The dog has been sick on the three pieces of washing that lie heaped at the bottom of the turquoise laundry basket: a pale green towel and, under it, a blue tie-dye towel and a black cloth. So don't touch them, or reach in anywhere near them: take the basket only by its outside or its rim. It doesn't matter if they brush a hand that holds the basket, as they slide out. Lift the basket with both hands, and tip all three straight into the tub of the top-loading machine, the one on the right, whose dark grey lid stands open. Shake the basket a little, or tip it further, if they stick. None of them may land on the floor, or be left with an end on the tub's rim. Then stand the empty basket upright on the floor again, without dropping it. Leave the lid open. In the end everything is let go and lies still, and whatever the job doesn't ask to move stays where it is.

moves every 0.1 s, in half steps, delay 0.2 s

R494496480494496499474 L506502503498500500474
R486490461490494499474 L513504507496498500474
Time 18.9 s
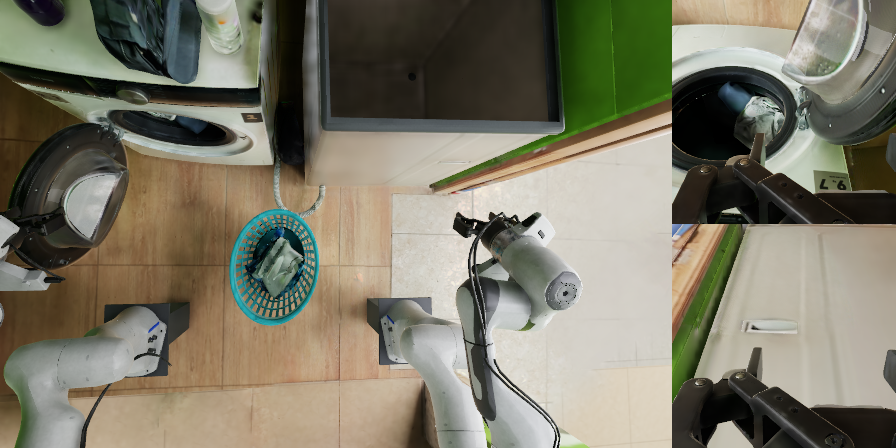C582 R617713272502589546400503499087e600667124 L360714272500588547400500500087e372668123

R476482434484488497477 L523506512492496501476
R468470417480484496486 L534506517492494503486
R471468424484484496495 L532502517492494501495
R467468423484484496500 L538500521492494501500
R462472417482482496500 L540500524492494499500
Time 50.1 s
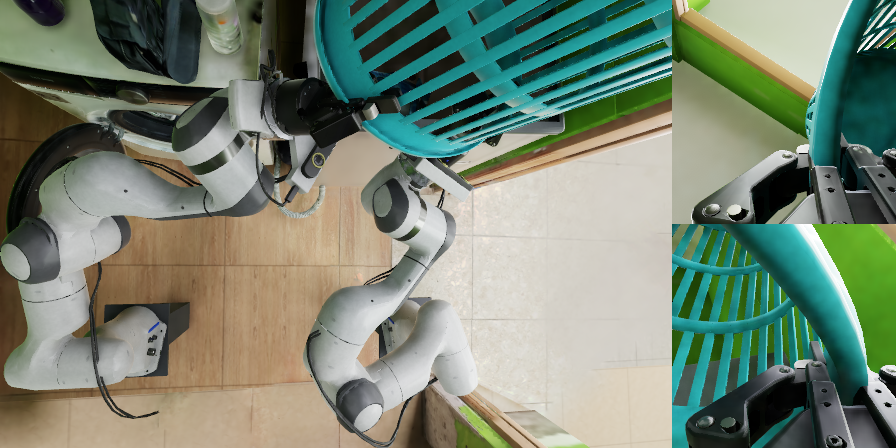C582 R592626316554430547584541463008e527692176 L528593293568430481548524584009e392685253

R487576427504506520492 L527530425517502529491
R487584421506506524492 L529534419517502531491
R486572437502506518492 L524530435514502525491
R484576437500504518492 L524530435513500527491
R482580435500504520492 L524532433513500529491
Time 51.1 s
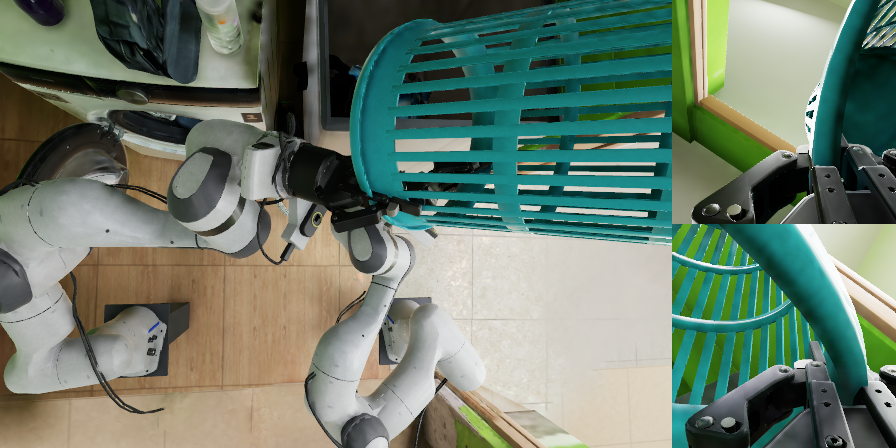C582 R591645290574441532567567469008e532699152 L538600263583455467547523585009e384671246

R476580456494502521491 L518538460511498527491
R474582458492500523491 L521538462509498529491
R470586459492500525491 L521542462509498531491
R465594453492500527491 L522548458509498533491
R471580465490500521491 L516540472509498527491
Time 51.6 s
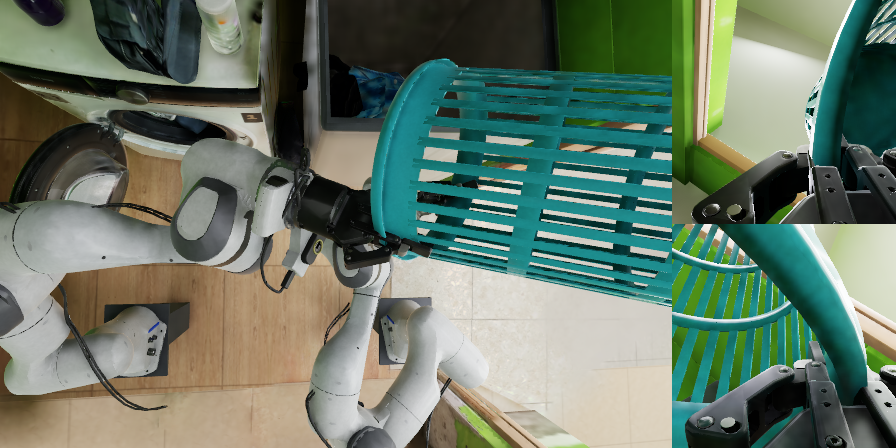C582 R588656279583451527555579473009e536700143 L543605250588470463545525586009e383664239

R467582467490498521491 L516542474507496528491
R463586469490498523491 L518546476507496530491
R459596466488498527491 L519552472507496533491
R464582475488496521491 L513542485505496528491
R460584480486494521491 L513546489505496528491
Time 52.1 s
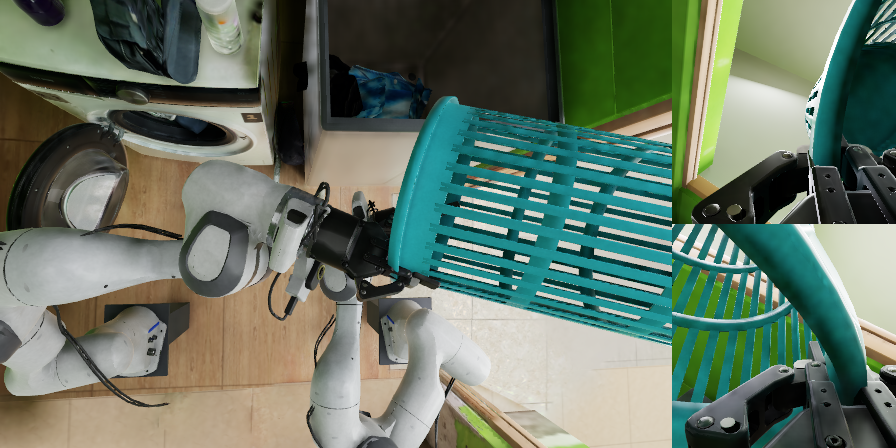C582 R584668270590464524542588476009e541700136 L547611239591486461542528586009e384657230

R456588482486494523491 L515550493503494530491
R452600480486492527491 L517560490503494534491
R459584490486492521491 L514550501503494528491
R459586490486490519491 L514554503502494526491
R457590492486490521491 L514558505501494528491
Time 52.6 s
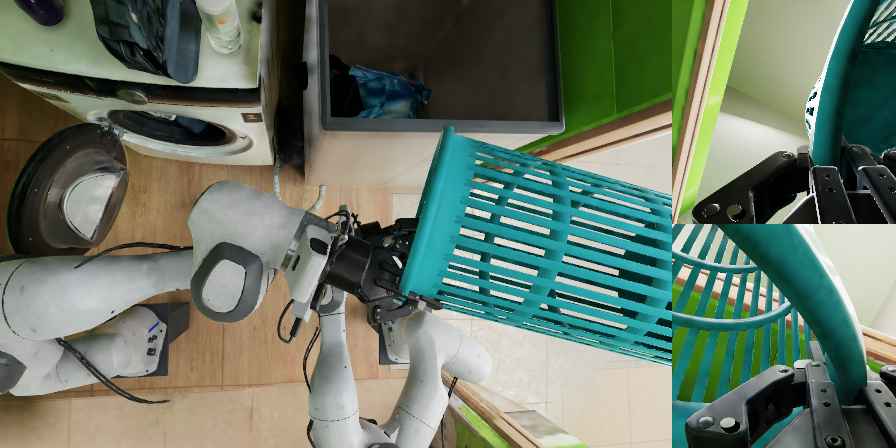C582 R578681263595479523526594477009e544700132 L552619231592502460537533587009e386652221

R453600488486490523491 L516566503499494530491
R459584494486490517491 L511554509498494524491
R457584496486488517491 L511556513498492524491
R453588496486486519491 L511560515496490526491
R447600493484484524491 L513570515495490529491
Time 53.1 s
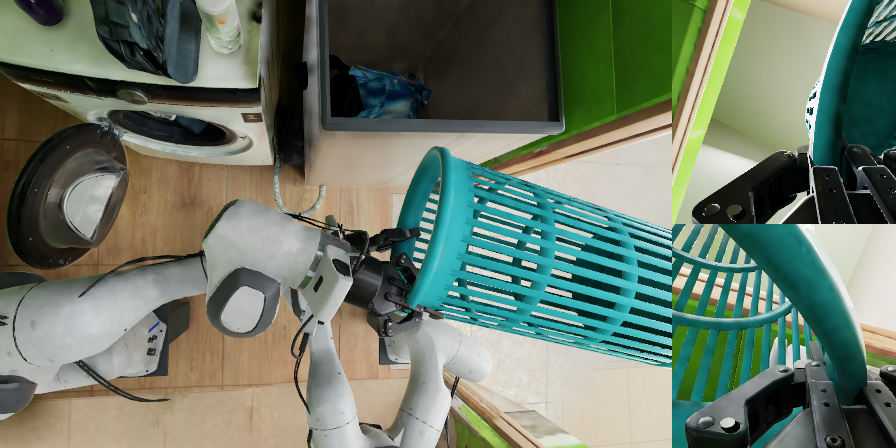C582 R572694259597493525512597477009e547699129 L556629226591516462530536588009e390649215

R455584496486486517491 L508558519496492522491
R456586498486486517491 L506560524494490523491
R452590500486484517491 L507566528494490525491
R446600501484482520491 L509576529492488527491
R456584502485484515491 L505562530494490523491
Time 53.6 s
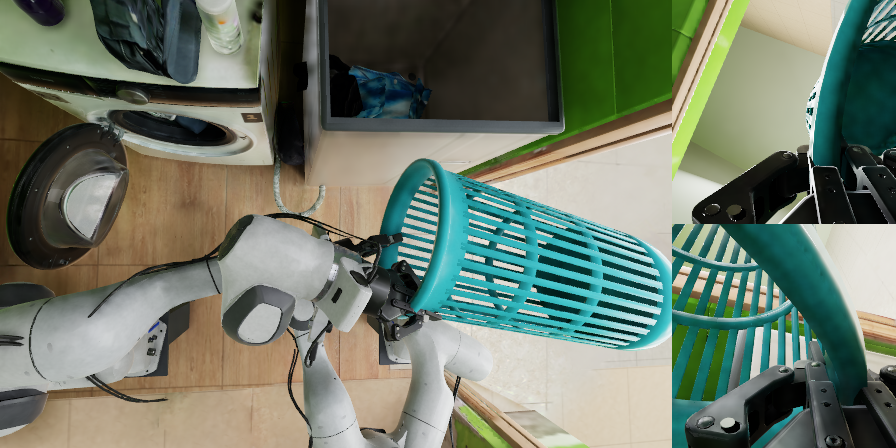C582 R565706256596507528500597476009e549697128 L559639223589529465522540589009e393648211

R454586502485484515491 L503566532492488521491
R450590503485482515491 L503570534492486523491
R444600503486480519491 L505580536492484525491
R454584504487482515491 L503566536494486521491
R452584506487480513491 L502568538494484521491
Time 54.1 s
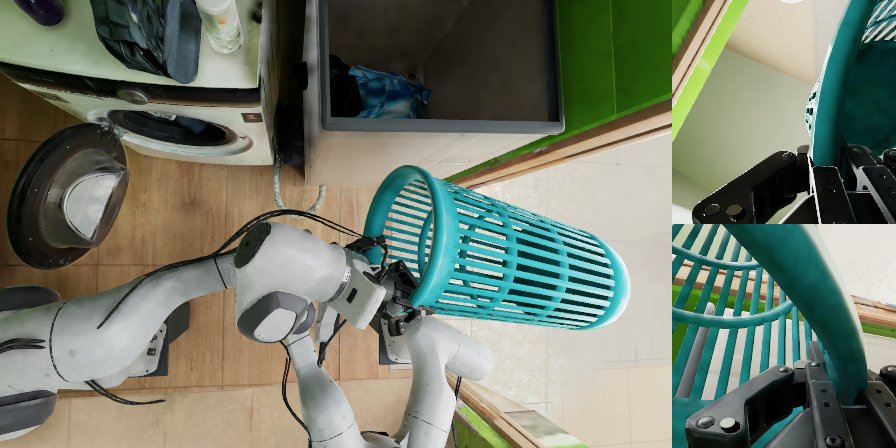C582 R557719255593520532489596474009e550695128 L561652223586540467513544589009e395649209

R448588507489478515491 L500574540494484521491
R442598507488476517491 L500584542492482523491
R452582506489478513491 L500568540494484519491
R452584504491478513491 L498572538494484519491
R450586503491478515491 L498578538494482519491
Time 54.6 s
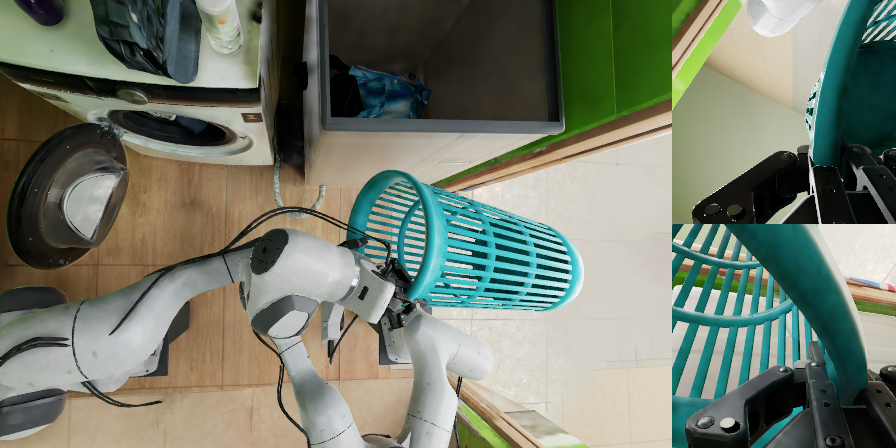C582 R548732254587532537479593470009e551693128 L562665225582550471503547588009e398649209

R442598501492478517491 L498590538494480523491
R454582500493480513491 L498572538494482517491
R456584498493482513491 L497576536494482517491
R453586496493482515491 L495578537494482517491
R445594495494480517491 L495592537496480520491
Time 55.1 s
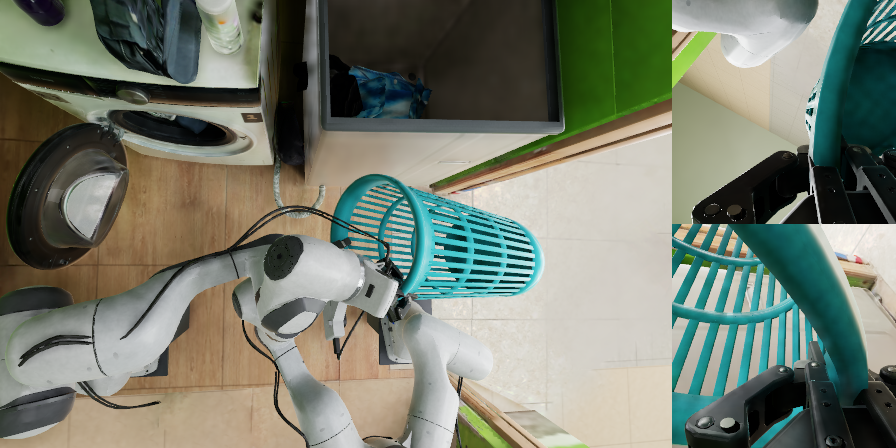C582 R539743254581542542470590467009e551692129 L562679225576559475493547588009e400650209

R455580496495482513491 L495574535496482516491
R455582494495482513491 L493576533496482516491
R451584492495484514491 L491580531496482516491
R441592491496482516491 L487592531496480518491
R453578494495484513491 L489576531497484514491
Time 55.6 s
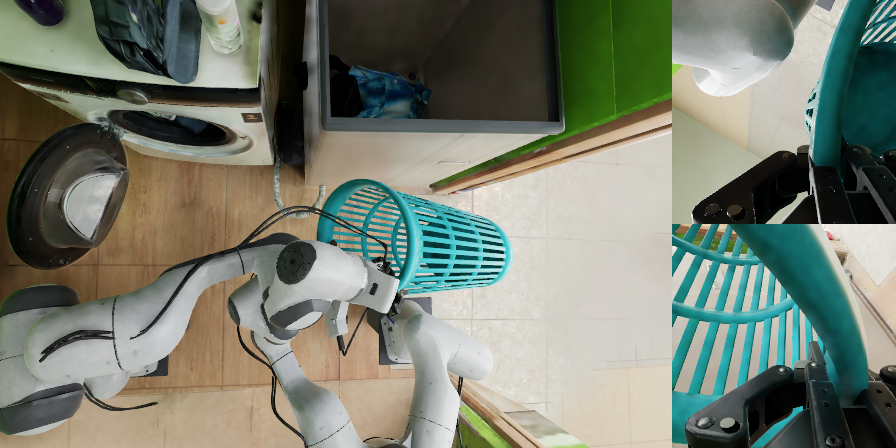C582 R530755252573550546463586465009e551692129 L562693226570568478483547587009e402651209

R449578493495484514491 L487578529497484514491
R445578491495486514491 L485582530497482516491
R435584488496484518491e492516499 L481592528498482518491
R449572491495486514491e494516497 L484574528497484514491
R445572487495486514491 L480576526497484514491
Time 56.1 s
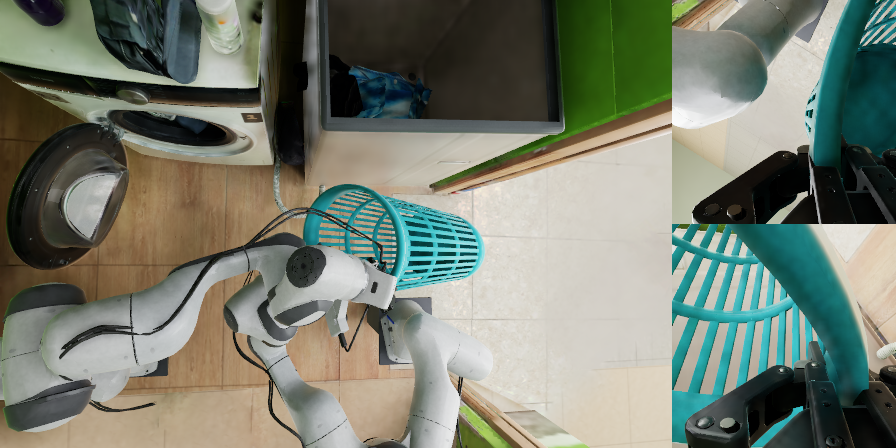C582 R520766250565558549456581462009e550692129 L560708226563575480474545585009e404652210

R441572487497486516491 L478580526497484516492
R428576485498484518491 L472590525498482520492
R443564487497486514491 L476572524499484516491
R438564484497486514491 L474574523499486516492
R432562482496486516491 L470578521498486518492
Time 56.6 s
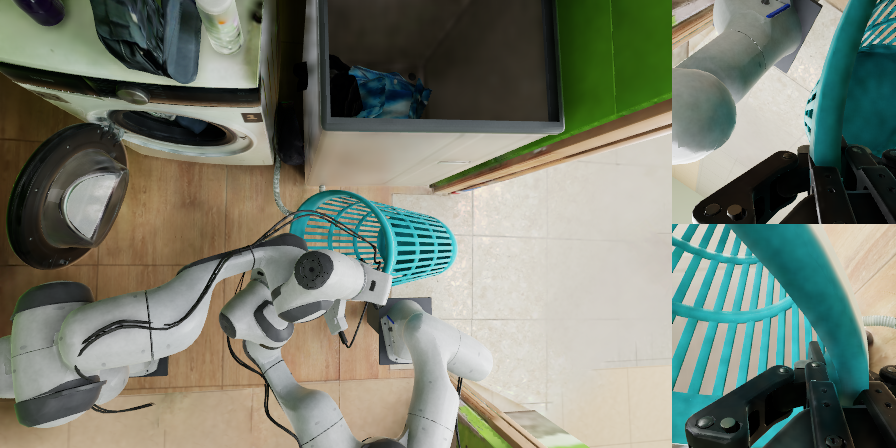C582 R509776247555566551448575459008e549693130 L556723225555581481465543583008e407653211

R420568477496486520491 L464588521498486522492
R434558482497486516491 L470572521498486518492
R432556476496486516491 L468574519498488518492
R427554473496486518491 L463576515498486520492
R415556468496486522491 L457586514496486522492
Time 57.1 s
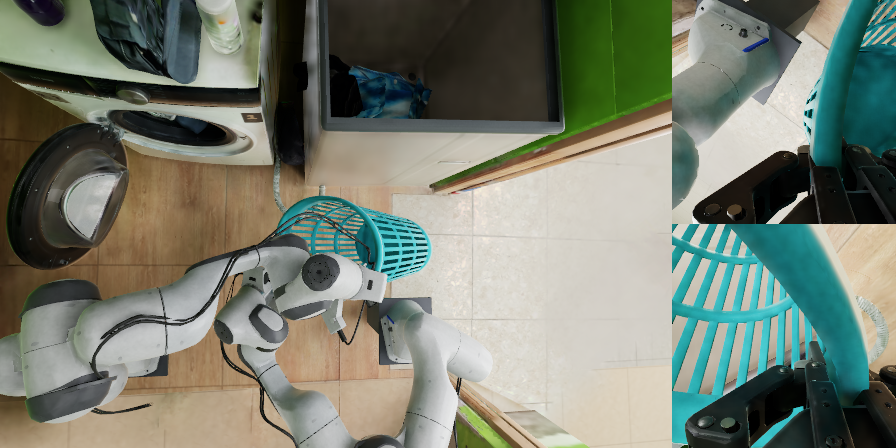C582 R499784243547572551442568456008e548694130 L552736224546587482458540581008e409655211

R429548472496488518491 L463570515498488518492
R425544469496488520491 L461570512498490520492
R420540465494488525491 L457574508496490524492
R408540458493488529491 L450582505497488528492
R424534463494488523491 L461568508496490522492
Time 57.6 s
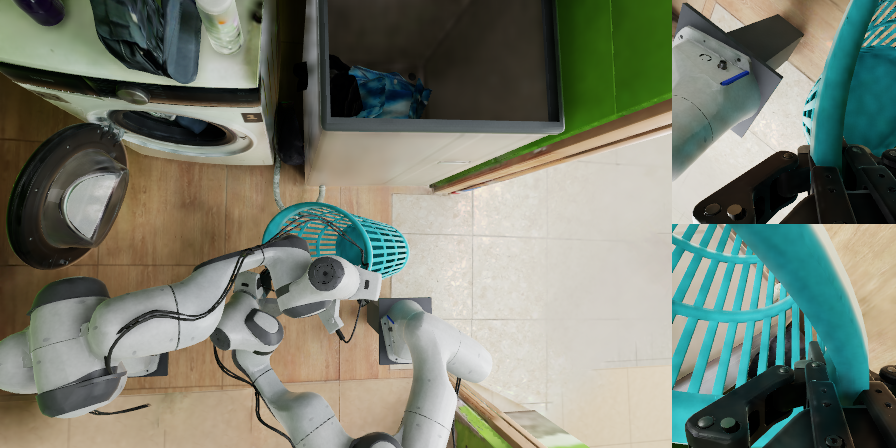C582 R488790239537578550436560453008e547695131 L547748221536591481451536579008e411656212

R424530459494490525491 L458568502496492522492
R417524453493492529491 L454570498494492527492
R407520448491492533491 L447578493493492531492
R422516455493492529491 L456564498494494525492
R424512459493492531492 L456566502496494526492
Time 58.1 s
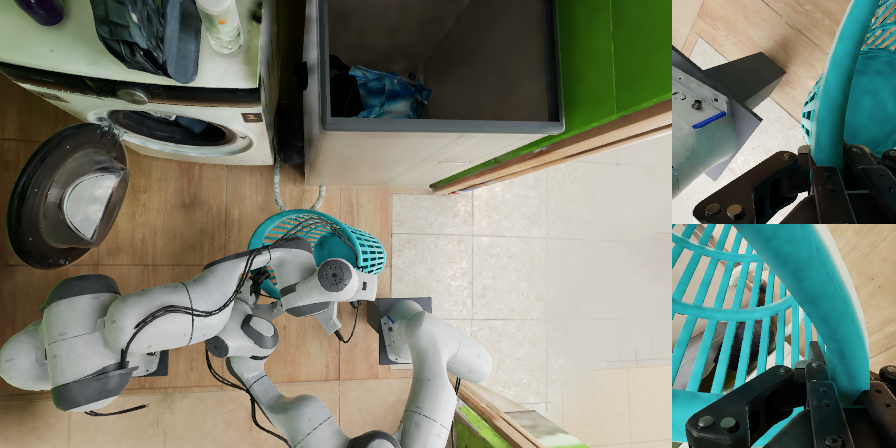C582 R474795232523585548428548450008e546696131 L539762217521595478444530577008e415659213

R422508463495492533492 L454572504501494528492
R416504464497492536492 L450582503501494534492
R433504466497494530491 L461568510503494528492
R437506468497494530492 L461572510505494528492
R439506470499494530492 L459576512507494528492
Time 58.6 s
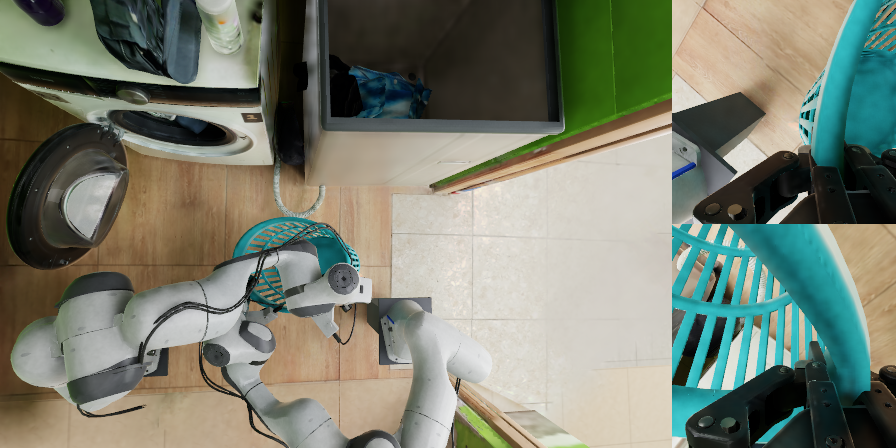C582 R461796227507588547421534449008e546695132 L531774211504597475439522576008e419663214

R431506470501492534492 L453584510507494531492
R443504473501492528492 L461570514506494526492
R450512477502494526492 L463576515508496525492
R456518482504496526492 L465580517510498523492
R457520486504496526492 L464584519510498523492
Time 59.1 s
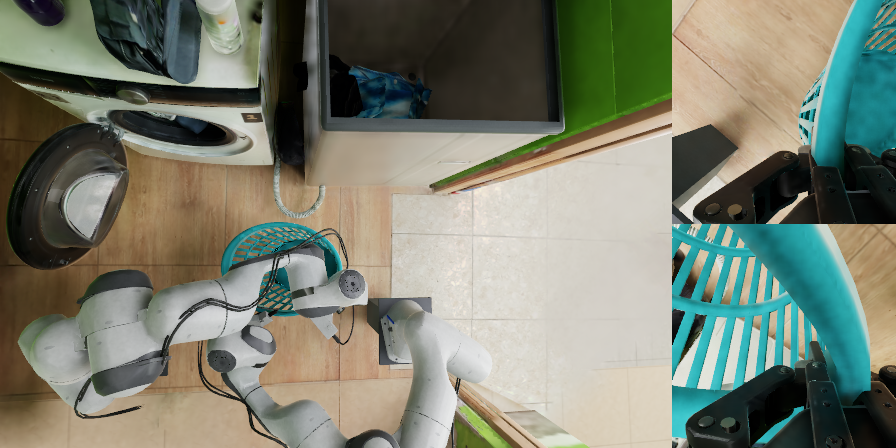C582 R451797223493588548417521449008e546696131 L524786208489596476436512576008e425668214

R459520488504496524492 L466578523510498521492
R467522491504494520492 L472570527508498517492
R471520495503494516492 L477560530507498515492
R476518496503494514492 L479552532507498511492
R478514496503494512492 L481544532507500511492
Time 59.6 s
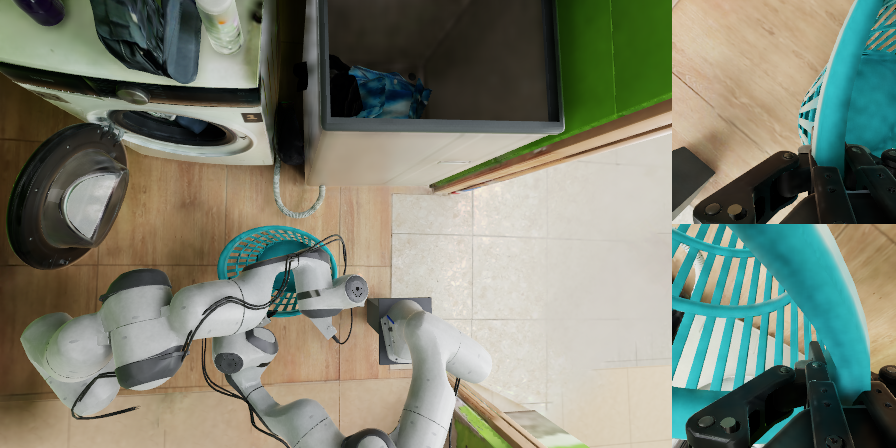C582 R447801222485586549415514450008e546700130 L520797205479595478436504576008e431674214

R478510496503494512492 L481538530507498509492
R477506494503494510492 L481532530507498509492
R477506492503494510492 L481532530507498507492
R479508492503494510492 L481530530507498507492
R479510492503494510492 L483532530507498507492
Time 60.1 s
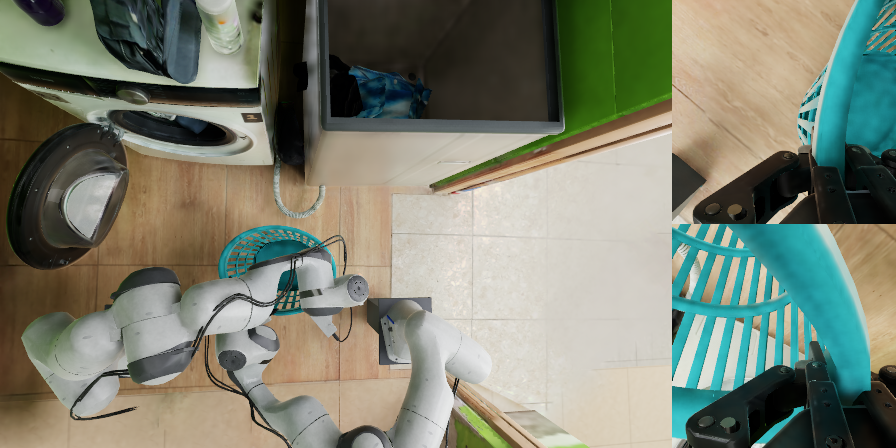C582 R447805222483585550414512451008e545702130 L520804206476595479436501577008e434678215

R479508490501494510492 L483530532507498505492
R479506490501492510492 L483526532507498505492
R479506490501492508492 L483526532507498505492
R479506490501492508492 L483526532507498505492
R479506490501492508492 L483526532507498505492
R479506490501492508492 L483526532507498505492
R481506490501492508492 L485526530505498506492
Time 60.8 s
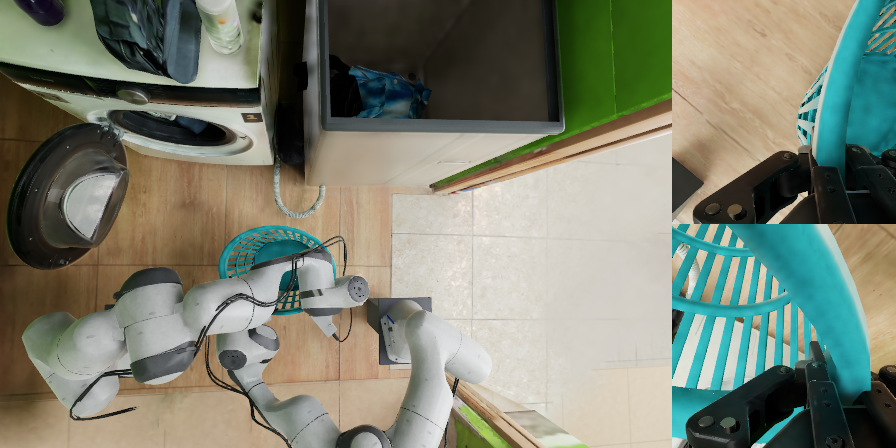C582 R446806223482584551414511451008e544703130 L520805205475595479436500577008e435679215

R485506487501494506492 L488520525
R489506487498494504492 L490516519
R491506485498494502492 L491512515
R490506483498494502492 L491512515
R491506485498494502492 L493510513
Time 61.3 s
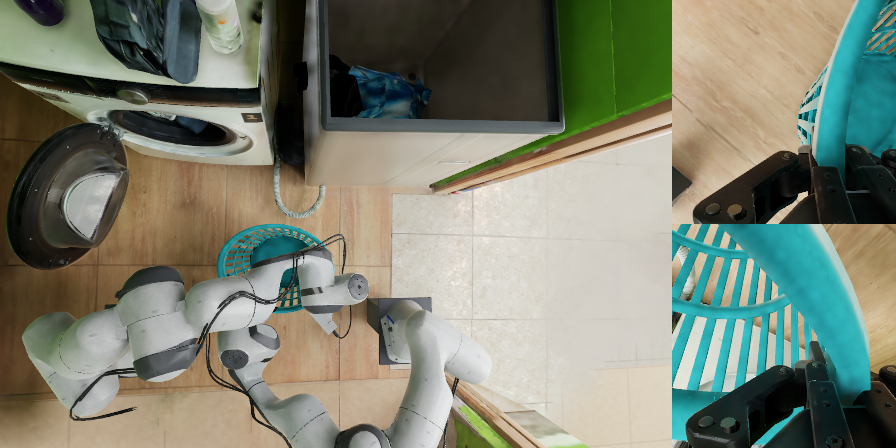C582 R445806223480583552414510451008e544704130 L519807208473594481435497576008e435680215

R493506485 L493510511
R493506485 L495508509
R495506484 L495508509
R495506484 L495508509
R495506484 L495508509
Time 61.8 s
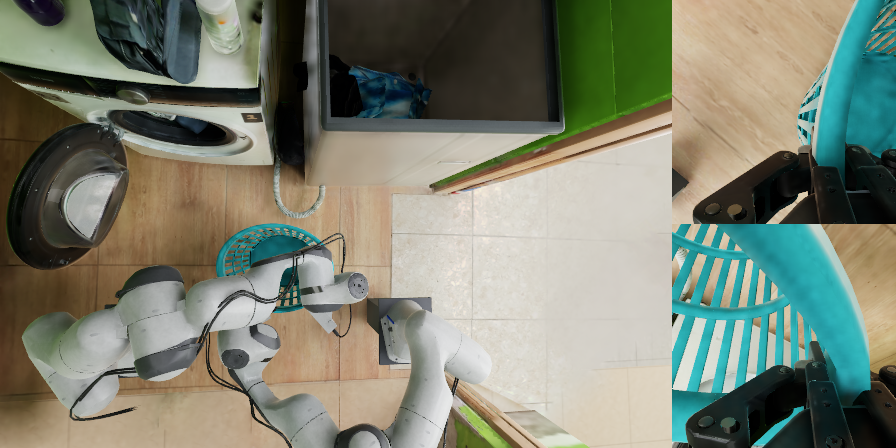C582 R445806223479583551414509450008e544704130 L518807208473594481434497575008e435681215

R495506484 L495508509
R495506484 L495508509
R495506484 L495508509
R495506484 L495508509
R495506484 L495508509
R495506484 L495508509
R495506484498496500540 L495508509500504500540
R495506484498496500540 L495508509500504500540
R495506484500496500540 L495508507500504500540
R497498494500496500540 L493504491496502500540
R500494504502498500534 L496500478496502498535
R503492508502498498526 L500496476496502498527
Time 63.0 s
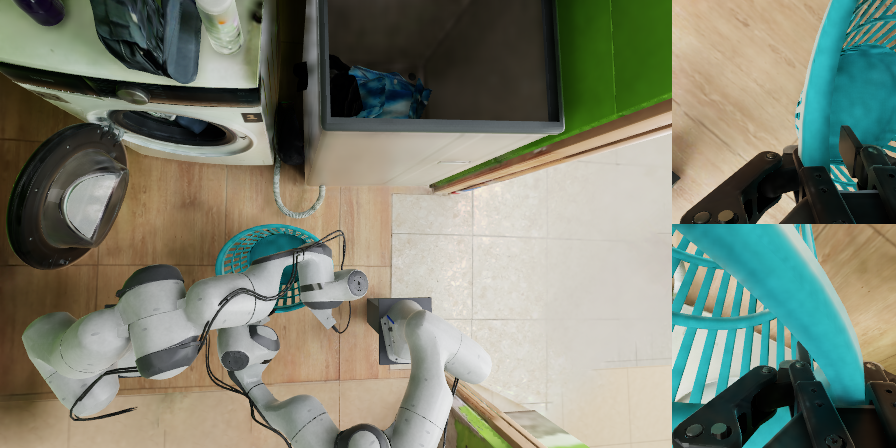C582 R444808221478584550414508449031e544704130 L518809212473595483435495576030e435681216

R505494508502498498517 L500494478496502498518
R505494508502498498509 L498494480498500498510
R505496506 L497496486
R505496506 L495498492
R504498504 L497496494
